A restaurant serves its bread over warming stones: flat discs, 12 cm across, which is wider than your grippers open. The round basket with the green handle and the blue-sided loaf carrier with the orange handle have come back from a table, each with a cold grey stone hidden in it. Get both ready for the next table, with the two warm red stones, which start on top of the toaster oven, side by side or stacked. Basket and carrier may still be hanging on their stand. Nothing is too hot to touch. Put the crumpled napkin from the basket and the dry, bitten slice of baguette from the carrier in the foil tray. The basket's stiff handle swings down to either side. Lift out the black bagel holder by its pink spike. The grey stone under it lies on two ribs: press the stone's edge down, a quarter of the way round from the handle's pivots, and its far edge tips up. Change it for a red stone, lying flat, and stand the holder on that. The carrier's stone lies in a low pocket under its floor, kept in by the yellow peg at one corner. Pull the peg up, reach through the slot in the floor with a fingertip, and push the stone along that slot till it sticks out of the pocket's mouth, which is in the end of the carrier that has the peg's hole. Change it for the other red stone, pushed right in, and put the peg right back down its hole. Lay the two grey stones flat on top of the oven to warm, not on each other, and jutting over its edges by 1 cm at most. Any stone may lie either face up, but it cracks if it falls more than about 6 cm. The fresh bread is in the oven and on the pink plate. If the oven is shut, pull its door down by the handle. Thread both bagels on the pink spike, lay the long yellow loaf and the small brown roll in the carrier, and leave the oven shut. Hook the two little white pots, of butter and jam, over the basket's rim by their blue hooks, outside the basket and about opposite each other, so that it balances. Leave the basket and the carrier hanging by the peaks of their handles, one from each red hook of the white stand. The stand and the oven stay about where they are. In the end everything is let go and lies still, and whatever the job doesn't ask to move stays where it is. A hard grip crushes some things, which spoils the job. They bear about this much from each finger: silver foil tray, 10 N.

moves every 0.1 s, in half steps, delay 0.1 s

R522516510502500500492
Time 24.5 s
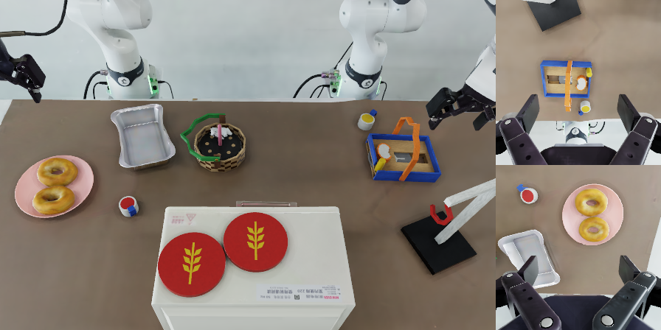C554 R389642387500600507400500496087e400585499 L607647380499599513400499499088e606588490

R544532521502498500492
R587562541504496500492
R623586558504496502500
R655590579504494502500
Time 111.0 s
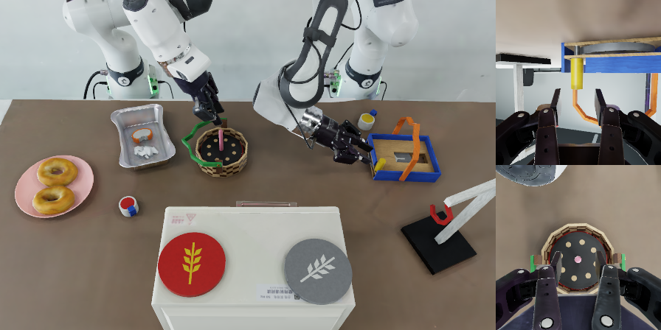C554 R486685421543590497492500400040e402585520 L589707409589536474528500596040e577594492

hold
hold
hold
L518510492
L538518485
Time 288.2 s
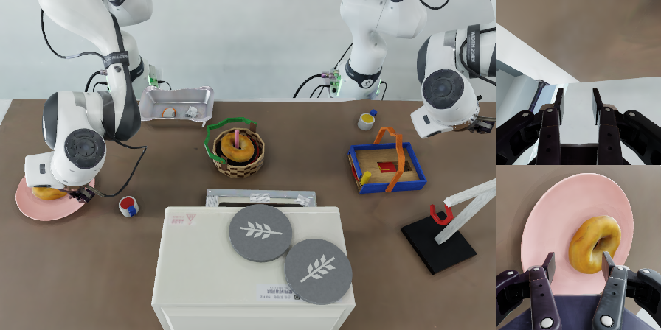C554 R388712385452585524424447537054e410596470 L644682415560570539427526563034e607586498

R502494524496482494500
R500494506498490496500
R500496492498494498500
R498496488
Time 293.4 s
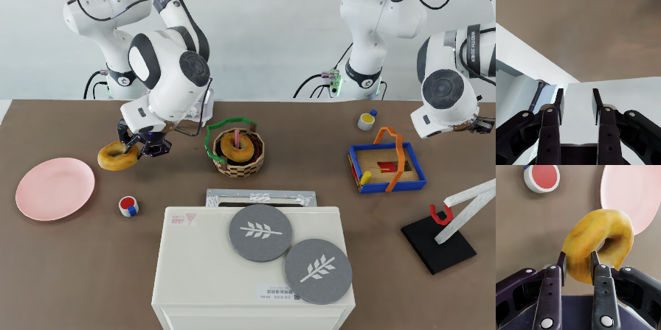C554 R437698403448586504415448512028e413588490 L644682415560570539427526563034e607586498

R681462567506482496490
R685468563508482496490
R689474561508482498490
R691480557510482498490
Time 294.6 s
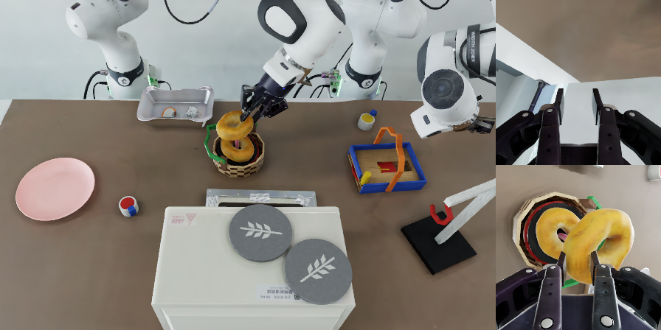C554 R504690423451587491414450488028e436598483 L644682415560570539427526563034e607586498

R508508508
R508498508
R508492508
R508492508
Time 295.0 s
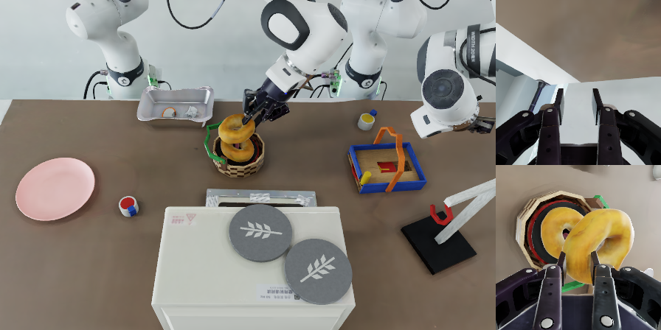C554 R504692423451587492414450488028e438599482 L644682415560570539427526563034e607586498

R506494508
R506494510
R504496510
R504500508
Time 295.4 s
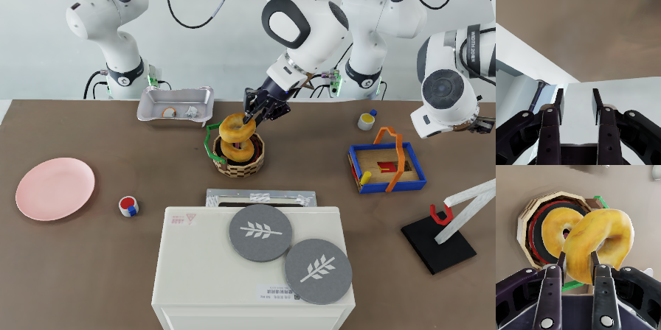C554 R505691423451587491414450488028e438599482 L644682415560570539427526563034e607586498

R502502506
R502504504
hold
hold
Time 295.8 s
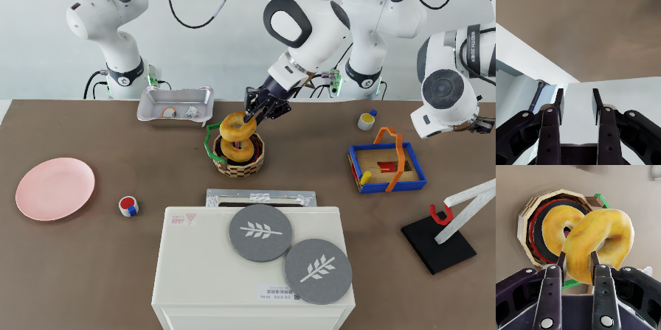C554 R505692424450586492415450487028e438600482 L644682415560570539427526563034e607586498

hold
hold
hold
hold
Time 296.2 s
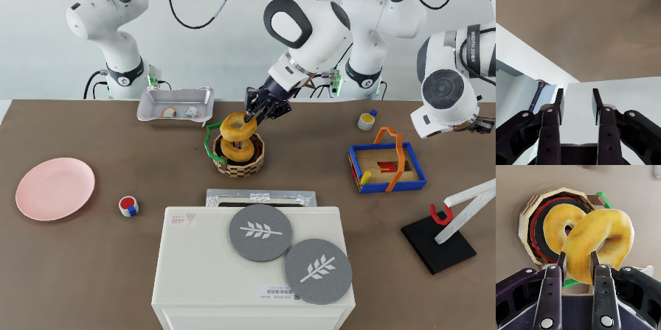C554 R506692424450587493414450487028e439600482 L644682415560570539427526563034e607586498

hold
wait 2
R496494502498500504490
R496490506498500508490
R498492506496500508490
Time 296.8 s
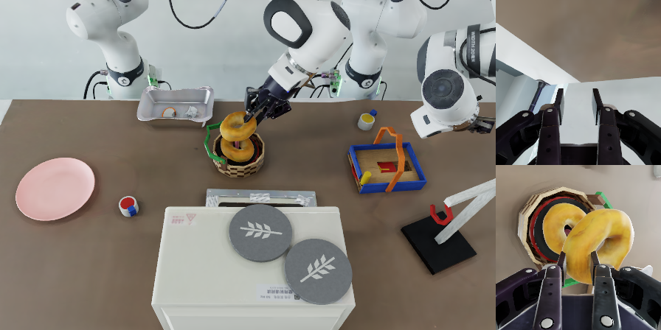C554 R505691424450586493415449487028e439600482 L644682415560570539427526563034e607586498

R504494504496500506490
R506506500
R504516496
R504526496
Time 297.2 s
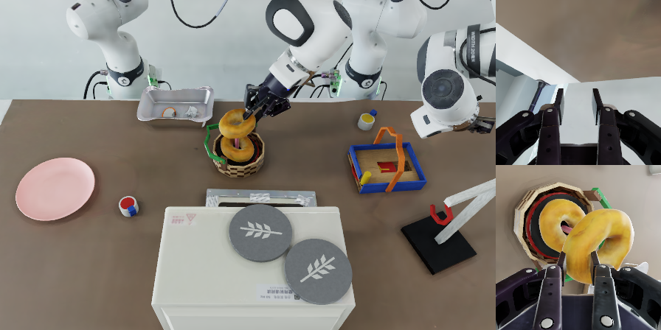C554 R505691425448585494416448486028e439600482 L644682415560570539427526563034e607586498

R504532494
R504536494494500502490
R506536494492500500490
R506542492492500500490
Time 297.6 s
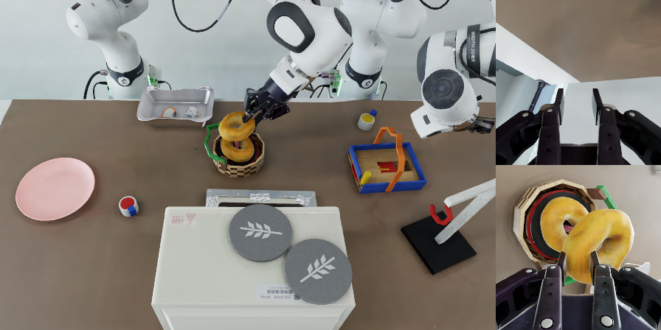C554 R505694426447585495417447486028e440601481 L644682415560570539427526563034e607586498

R504546492492500500490
R500550494490500500490
R498550494490500500490
R496538492490500500490
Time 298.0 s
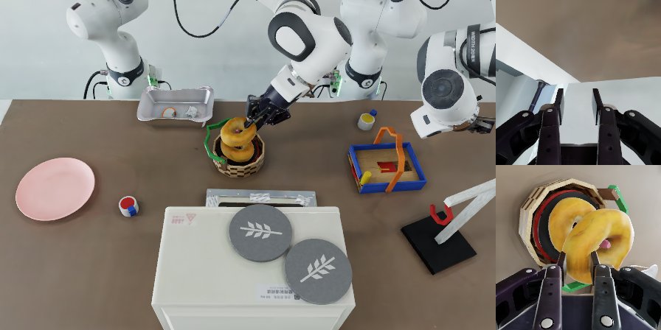C554 R506700426447585496416447485028e442603480 L644682415560570539427526563034e607586498

R494524492490500500490
R494512490488498500490
R494506490488498500490
R494506490488498500519
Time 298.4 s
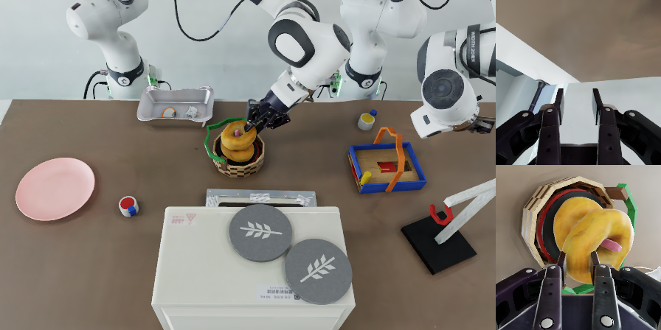C554 R506703426447585496416447485028e443604479 L644682415560570539427526563034e607586498

R494504490488498500519
R492504494490498500519
R492500498494498500513
R508474502
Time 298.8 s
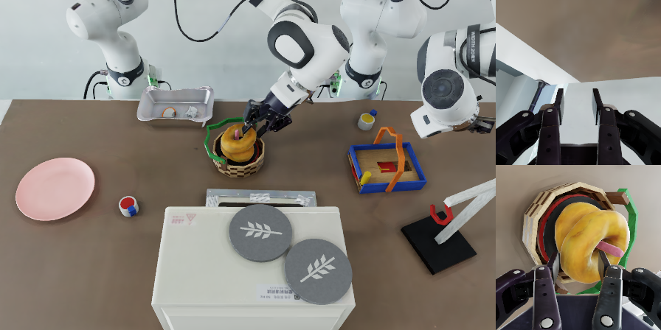C554 R506704425447585493416447487047e443604479 L644682415560570539427526563034e607586498

R524446506
R536416505498502500500 L474502506494500504540
R542392503 L448504511490498508540
R502400486502508498500 L396508522480494516540
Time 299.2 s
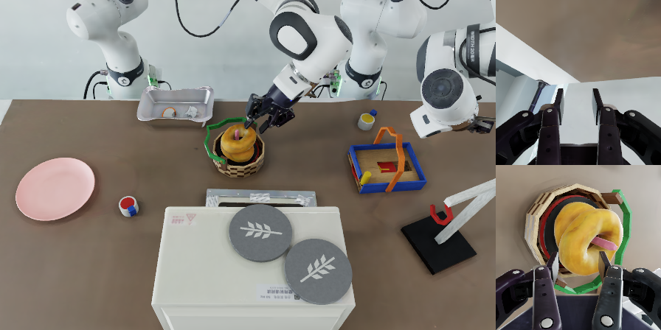C554 R509696425448585490416447488047e442602481 L642682415559571539427526563047e607586500

R458418471506512496500 L353510532472492522540
R399438450510518492500 L327510537466490525529
R355448440514522490500 L317510541462490527516
R327454441518526488500 L315510543462488527500
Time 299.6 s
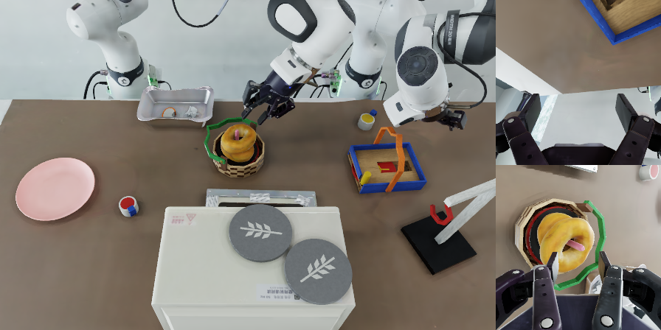C554 R500684418448585493415448495047e436599483 L618683419549582530422526557088e609585508

R319456445516526484500 L317512543462486527500
R323458451514524482500 L319512543466486525500
R329458455514522480500 L319510541468486523500
R333458457514522480500 L319508539472484522500
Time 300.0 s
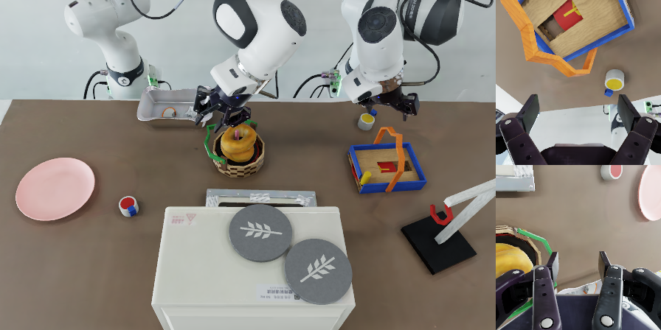C554 R474678406451587502413451505047e424593485 L593684425538591519416525549088e612585517

R337460455514522480500 L319506537474484520500
R341460451512522480500 L317506537476482518500
R347462447512522480500 L317506535478482516500
R363464450510522480500 L315506535480482516500
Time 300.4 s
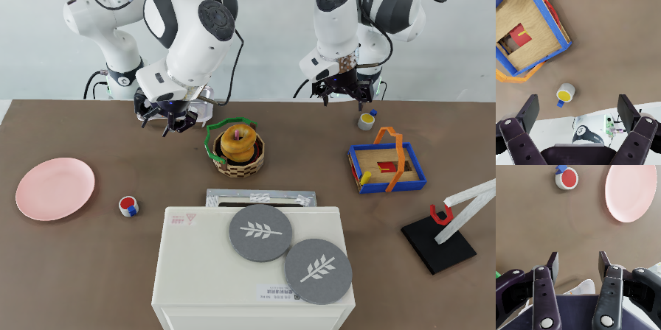C554 R442670395458590512412456516047e413589488 L561685433527596506410522539088e612585521

R379466454510520480500 L313506531480482516500
R417472463508514482500 L312508527482482516500
R449476469508508484500 L306510523484482516500
R486482482506504486500 L300520521484482516500
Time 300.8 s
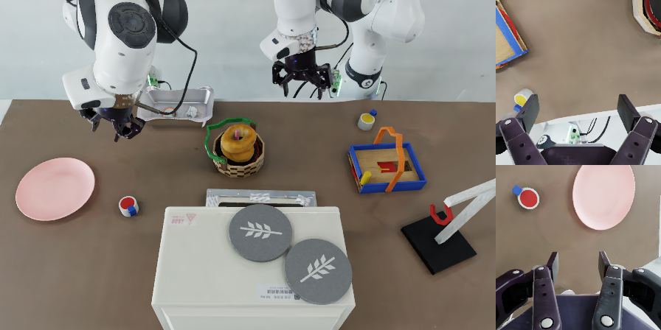C554 R423667390463591518412460524047e409588488 L539684439519598497407519531088e609585521

R510488490506500488500 L294530519486482514500
R522492496506498490500 L294544519486482516500
R522492496508498490500 L294556519486482516500
R522494496508498490500 L298570515482484514500
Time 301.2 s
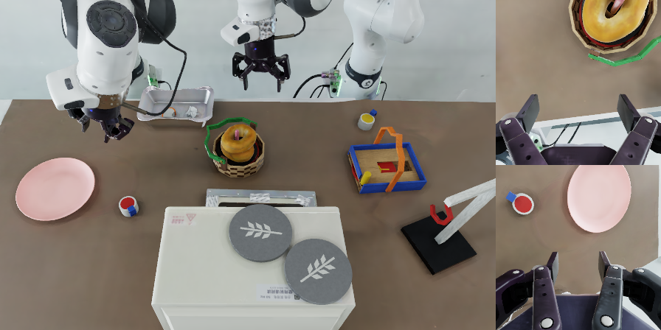C554 R420666388465592518411461525047e408588488 L508687447510599486403513520088e599585515

R522494496508498490500 L302580513482484514500
R516494496506498494500 L302586515482484516500
R510498494 L300590515482484516500
R506502494 L314586511484486516500
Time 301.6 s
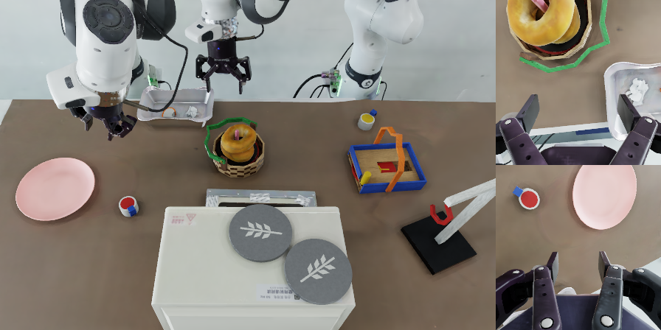C554 R423664389468593519410464524047e408588488 L485695451504597475401508513088e587587507

R502504494 L326582511486486514500
R500504496 L362568504490488512500
L390556496494490508500
L426538487498494506500
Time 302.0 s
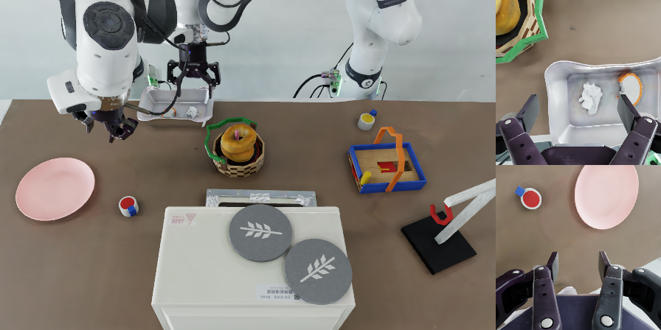C554 R423665388468592521410463523047e409589486 L464704456500594467400502508088e572594499

R500496504 L452524481498494504500
R500496504 L470516477
R500498504 L478514480
R498498504 L480516484
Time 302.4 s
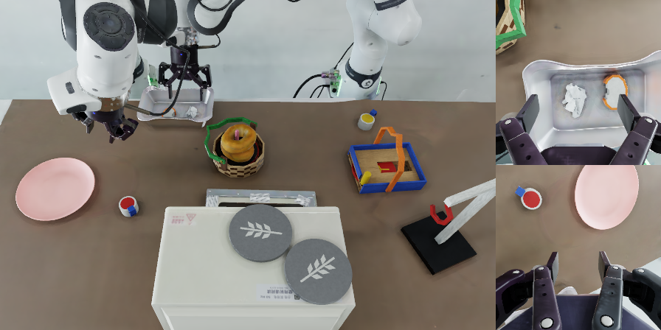C554 R423665387468592521410463523047e409589485 L459706455498594466400500506088e567596497

R498498504 L482518486
R498498504 L482518488
R498498504 L486516492
R498498504 L490512496
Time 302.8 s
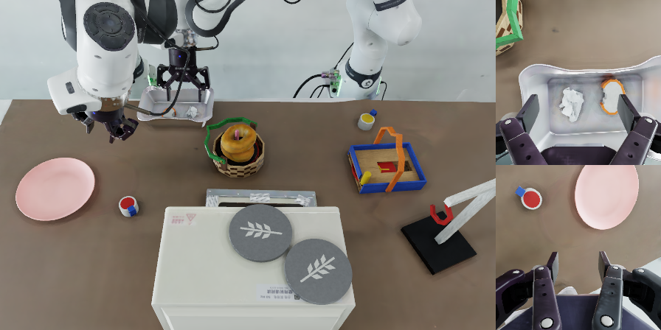C554 R423665387468592521410463523047e409589485 L458707454498594465400500505088e566597496

R498498504 L496504500
R498498504
R498498504 L504492502
R498500504 L506492500
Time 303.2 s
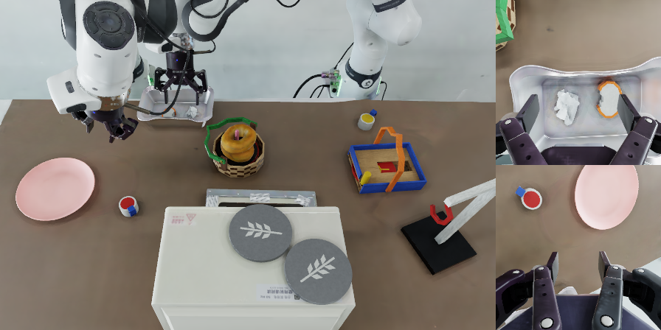C554 R423664387468592521410464523047e409589486 L456709454498594466400500505088e564599494

R498502504 L506494500
R498504504 L508494500
R498504504 L508494500
R498504502 L508494500
L506494500
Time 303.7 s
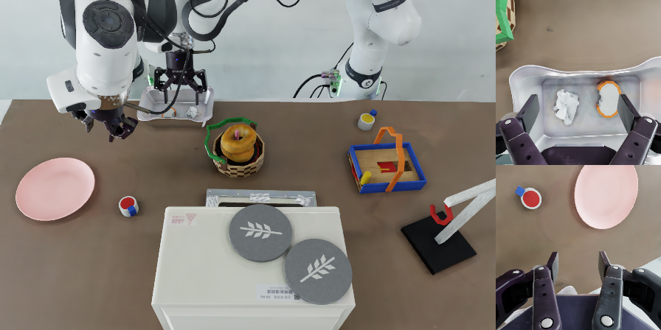C554 R423665388468592521410464523047e409589486 L456709454498594466400500505088e564599495

L506494500
L506496500
L506498502
L506502502
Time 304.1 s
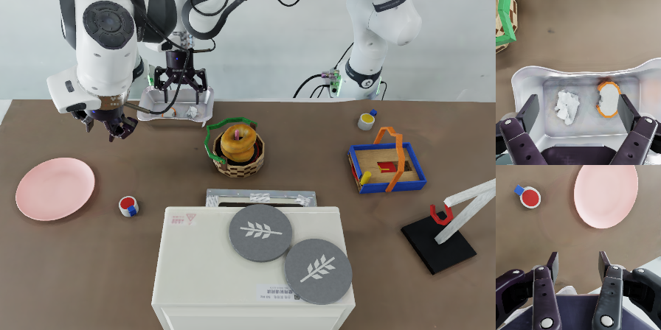C554 R423665388468592521410463523047e409589486 L456708453499594465400500504088e565598495

L506504502
L504504502
L504502502
hold
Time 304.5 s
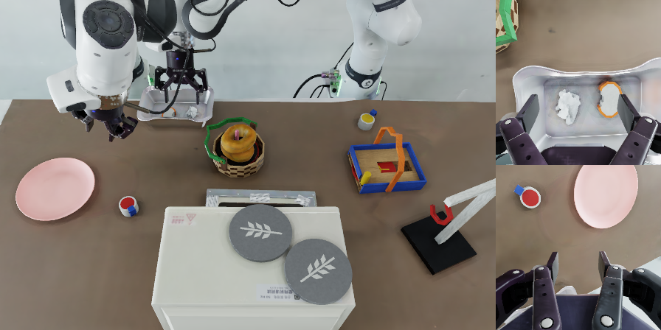C554 R423665388468592521410463523047e409589486 L456708453499594465400500504088e565598495

hold
hold
hold
hold
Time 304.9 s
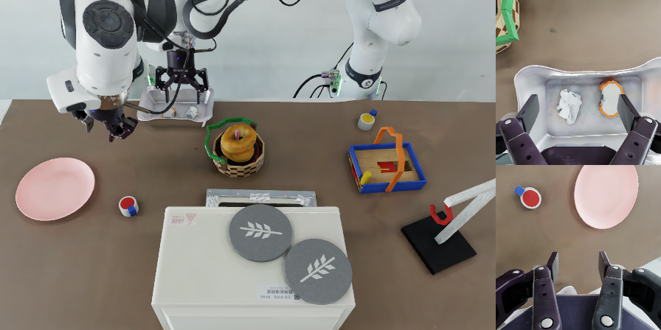C554 R423665388468593521410464523047e409589486 L457708454499594465400501504088e565598495

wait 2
L498514498
L498524496
L498536492
L496546490
L492552490
L488556490
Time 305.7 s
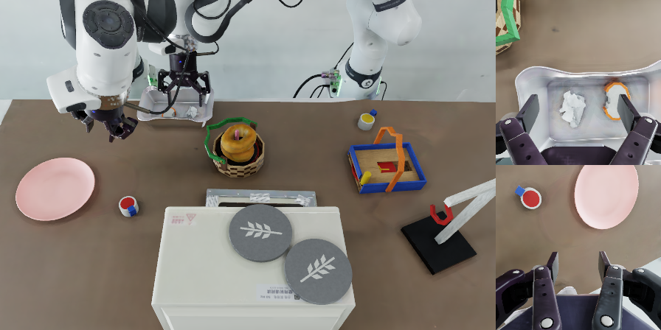C554 R423665388468593521410464523047e409589486 L459712453499594465400501505088e565599494

L484554494
L482550496
L482538498
L482528498
